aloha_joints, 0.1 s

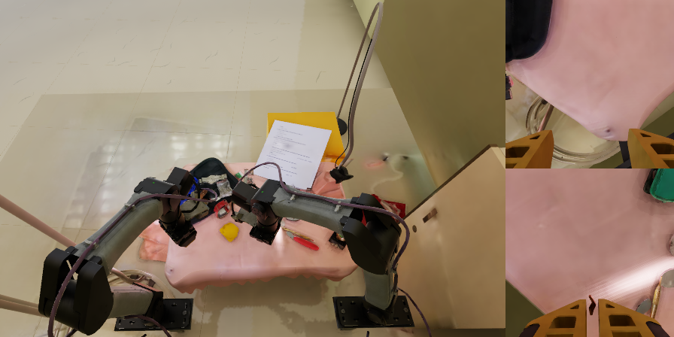R joints 55 112 84 -63 0 -7, 207 -15 63, -1 -1 -100, 88 -47 0, 3. L joints -20 78 56 -68 0 25, 202 239 101, 0 0 -100, -71 -71 0, 45. Camera -114 20 894, 57 1 -82, -1 -100 -1
[-0.347, 1.358, 0.976, -1.189, -0.004, 0.441, 0.48, 0.956, 1.958, 1.468, -1.094, 0.004, -0.124, 0.04]

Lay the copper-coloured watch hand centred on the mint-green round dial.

[-0.347, 1.358, 0.976, -1.189, -0.004, 0.441, 0.49, 0.872, 1.809, 1.446, -1.222, 0.004, -0.202, 0.00]
